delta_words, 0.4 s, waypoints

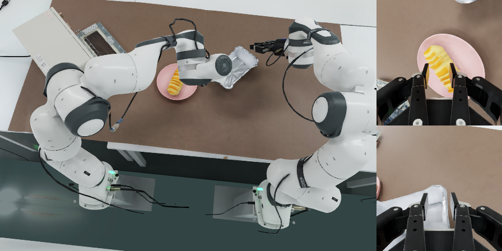R 330 1052 761, -69 57 45, 71 39 59, 35. L 34 1045 613, -28 86 42, 38 50 -78, 36. Camera 1166, 1 95 32, 100 -1 0

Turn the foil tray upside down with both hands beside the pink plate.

R left 6 down 10 away 12 tipaway 1 ccw 1 tipleft 2 close 1 L right 38 up 2 cw 17 tipleft 16 close 1
